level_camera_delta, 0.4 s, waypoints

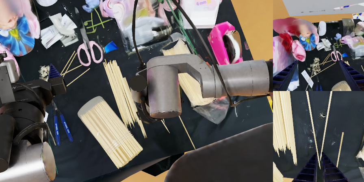R 68 996 148, 0 100 -1, 90 0 44, 14. L -244 765 211, -15 58 80, 98 -3 21, 103. Camera 1009, 0 98 21, 100 0 0

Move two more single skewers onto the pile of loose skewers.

R500499500500500500486
